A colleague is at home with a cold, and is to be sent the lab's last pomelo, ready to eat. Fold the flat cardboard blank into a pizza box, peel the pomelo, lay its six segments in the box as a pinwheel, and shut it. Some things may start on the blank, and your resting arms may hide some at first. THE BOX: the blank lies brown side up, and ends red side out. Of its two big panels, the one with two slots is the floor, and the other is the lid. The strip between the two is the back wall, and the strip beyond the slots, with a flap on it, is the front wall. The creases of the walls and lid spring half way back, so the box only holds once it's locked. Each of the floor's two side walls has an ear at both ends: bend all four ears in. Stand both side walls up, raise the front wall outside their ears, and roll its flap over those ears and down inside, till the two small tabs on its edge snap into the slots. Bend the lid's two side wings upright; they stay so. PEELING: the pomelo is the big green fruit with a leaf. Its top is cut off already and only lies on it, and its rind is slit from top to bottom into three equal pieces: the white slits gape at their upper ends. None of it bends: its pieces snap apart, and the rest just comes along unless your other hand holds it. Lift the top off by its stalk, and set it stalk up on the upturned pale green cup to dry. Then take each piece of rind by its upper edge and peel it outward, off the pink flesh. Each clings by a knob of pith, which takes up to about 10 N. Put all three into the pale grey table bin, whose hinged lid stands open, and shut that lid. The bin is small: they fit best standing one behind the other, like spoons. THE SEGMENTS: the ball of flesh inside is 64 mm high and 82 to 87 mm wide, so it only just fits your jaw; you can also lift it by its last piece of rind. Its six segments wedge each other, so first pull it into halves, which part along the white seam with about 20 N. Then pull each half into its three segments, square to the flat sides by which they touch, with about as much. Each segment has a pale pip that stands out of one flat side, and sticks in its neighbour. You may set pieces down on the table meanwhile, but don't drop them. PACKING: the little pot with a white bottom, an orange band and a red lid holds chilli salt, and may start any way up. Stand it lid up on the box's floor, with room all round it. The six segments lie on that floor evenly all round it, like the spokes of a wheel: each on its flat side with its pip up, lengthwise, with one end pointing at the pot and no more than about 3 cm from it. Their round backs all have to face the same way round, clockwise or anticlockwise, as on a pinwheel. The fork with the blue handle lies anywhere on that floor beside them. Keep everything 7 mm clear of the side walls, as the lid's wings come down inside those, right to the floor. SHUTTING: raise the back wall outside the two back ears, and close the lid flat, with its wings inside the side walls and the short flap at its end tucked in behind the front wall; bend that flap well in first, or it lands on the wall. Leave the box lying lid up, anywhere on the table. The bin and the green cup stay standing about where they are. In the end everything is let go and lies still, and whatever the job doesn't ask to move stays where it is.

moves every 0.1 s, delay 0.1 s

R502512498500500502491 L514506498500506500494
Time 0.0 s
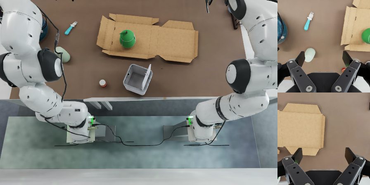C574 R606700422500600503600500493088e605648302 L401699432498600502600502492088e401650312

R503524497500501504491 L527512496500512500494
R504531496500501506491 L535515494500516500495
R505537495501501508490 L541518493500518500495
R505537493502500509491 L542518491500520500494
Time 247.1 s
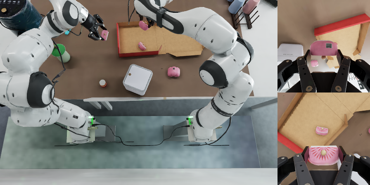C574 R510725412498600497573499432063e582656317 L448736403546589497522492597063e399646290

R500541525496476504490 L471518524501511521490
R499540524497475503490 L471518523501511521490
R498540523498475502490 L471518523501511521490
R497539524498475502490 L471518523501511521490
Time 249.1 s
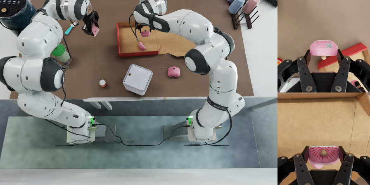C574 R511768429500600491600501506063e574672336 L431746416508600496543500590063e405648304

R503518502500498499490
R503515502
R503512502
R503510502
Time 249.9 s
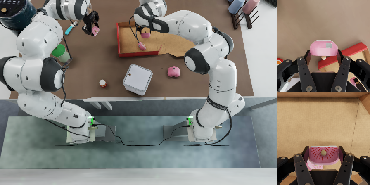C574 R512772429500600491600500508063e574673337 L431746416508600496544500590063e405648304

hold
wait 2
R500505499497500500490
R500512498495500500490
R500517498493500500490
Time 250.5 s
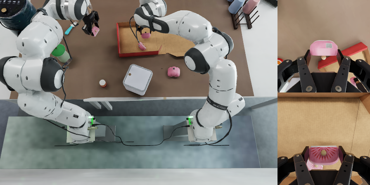C574 R512773429500600491600500508063e574674338 L431746416508600496544500590063e405648304

R499521497491500500490
R497520498490500500490
R495519499490501501490
R493515499492501502490
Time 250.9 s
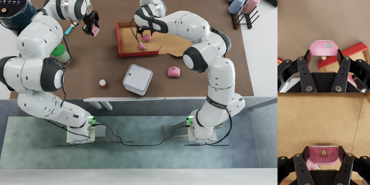C574 R514781428503599484600498508063e573678341 L431746416508600496544500590063e405648304

R492511499494501502490
R492505498495501502490
R492502498496501503490
R492502498496501503490
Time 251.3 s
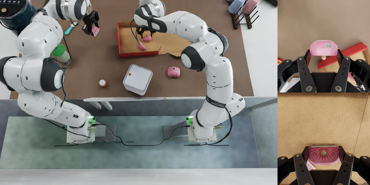C574 R514783429503598482600498508063e573681343 L431746416508600496544500590063e405648304

R492502497496501503490
R492502498496501503515
R492502497496500502515
R492502497496500502515
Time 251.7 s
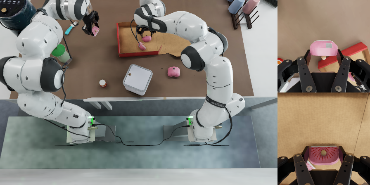C574 R514783429503598482600498508067e573681343 L431746416508600496544500590063e405648304

R492501497496501502511
R492500498496501502500
R493499498497501502500
R493498497497501502500
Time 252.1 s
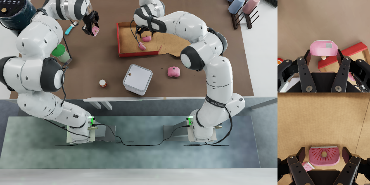C574 R514784429503598482600499508078e573681344 L431746416508600496544500590063e405648304

R493498497497501502500
R493498497497501502500
R493498497497501502500
R493498497497501502500
R493498497497501502500
R494498497497500502500
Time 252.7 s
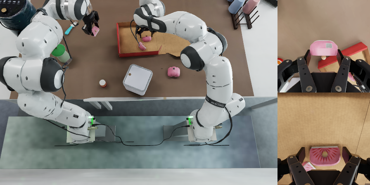C574 R513783428502598481600500508078e572682344 L431746416508600496544500590063e405648304

R496485502
R498471506
R499462508
R499455510
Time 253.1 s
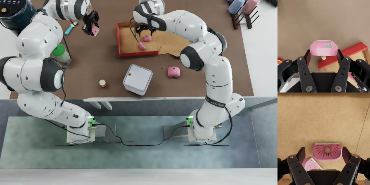C574 R512779429501598479600501508078e572682344 L431746416508600496544500590063e405648304

R501453511
R502455510
R510457506500505500500
R517459501500509500500
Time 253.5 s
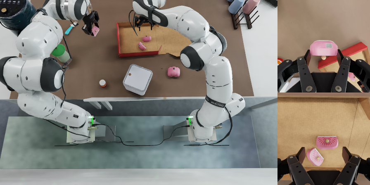C574 R512764432501598479600501508078e573682344 L431746416508600496544500590063e405648304

R520465498500511500500
R527465491500516499500
R533465484499520499500
R531472481499518498500
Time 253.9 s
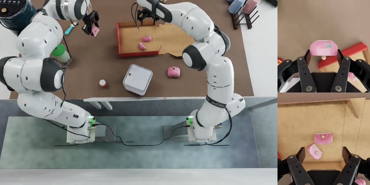C574 R517754433497598479600502497078e576678342 L431746416508600496544500590063e405648304

R535472476499520498500
R538472474499521498500
R533476475499519499500
R533477476500519499500 L515501498
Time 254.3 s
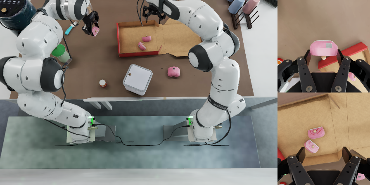C574 R525746430495598479598501481078e580670337 L431746416508600496544500590063e405648304

R532478478500519499500 L530502497
R532478478501520499500 L543503495
R535479475501521500500 L550504495
R537480470501521500500 L552505497
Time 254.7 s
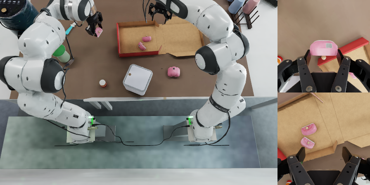C574 R532740427493598479595500469078e585664331 L438746414508600495546501589063e406648304

R540481466501522500500 L552506499501497500490
R541481464501522500500 L552507502501497500490
R541481462501522501500 L553508504500497500490
R541482462501522501500 L553509505500497500490
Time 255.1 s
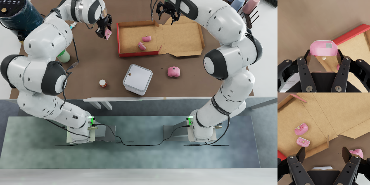C574 R542734421490598481588499452078e590657322 L453746410508600495546501589063e408648304

R541483462501522501500 L554508507500497500490
R540484462501523501500 L555508508501497500490
R539484463501523501500 L556508508501497500490
R539484463501523501500 L556509508501497500490
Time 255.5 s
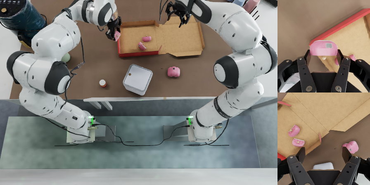C574 R555726412487598483576499435078e597650309 L469748408508600495546501589063e412649307

R540484463502523501500 L555509508500497500490
R539485463502522501500 L553510508500497500490
R529491471502517501500 L549520509501497500490
R518497479502511501500 L545529509501497500490
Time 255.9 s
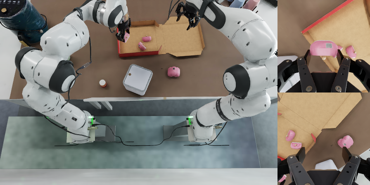C574 R565720405484598486564499423078e602647299 L483749406509599495546501589063e416651311

R509503486501507501500 L534529509501497501490
R505506491501506500500 L523532510
R504507493501506500500 L515532512
R504506494501505500500 L510530512
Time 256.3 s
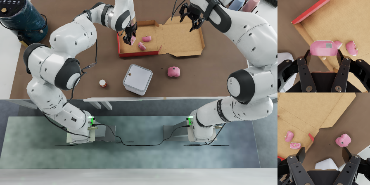C574 R566720403483598486562500422078e604646295 L489757405509599494545501589063e420654314

R504505494501505500500 L508523511
R504504494501505500500 L507521509
R504504494501505500500 L506519507
R504504494501505500500 L506518506
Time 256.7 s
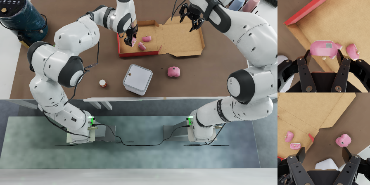C574 R566720403483598486562499422078e604646295 L490763407509599494545501589063e421655317

R504504494501505500500 L506518506
R504504494501505500500 L506518506
R504503494501504500500 L506518505
R504501494 L506518505
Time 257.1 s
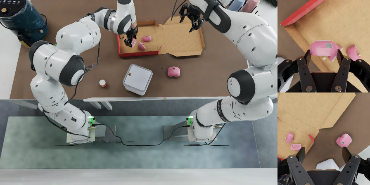C574 R566721402483598487560499420078e604646295 L490766407509599494545501589063e422656318

R503499495 L506517505
R502499497 L505513505
R502499498 L505510505
L505508505
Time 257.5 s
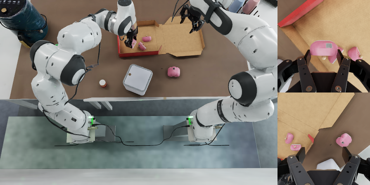C574 R567721401483598487559500419078e605646293 L490768407509599494545501589063e423657319

L505507505
L505507505
L505507505
L503506504
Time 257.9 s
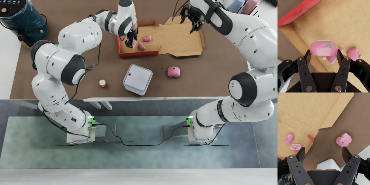C574 R567721401483598487558500419078e605646293 L492769407509600495544501590063e423657319

L501503504
L499501505
L499499505
L499499505
